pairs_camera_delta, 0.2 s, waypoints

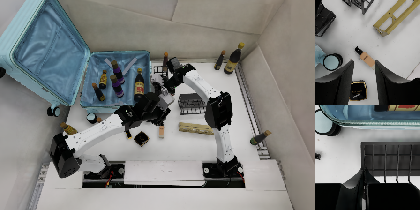R 32 -54 997, -64 42 64, -5 -86 51, 2. L 22 53 847, 61 -7 79, 61 68 -41, 36. Camera 953, -1 -50 -87

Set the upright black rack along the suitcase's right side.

R: position x=+5 y=+1 z=+4 rotation rx=+0.0 ry=+0.3 rz=-0.2 grip=-2 | L: position x=+0 y=+0 z=+0 rotation rx=+0.0 ry=+0.0 rz=+0.0 grip=-1
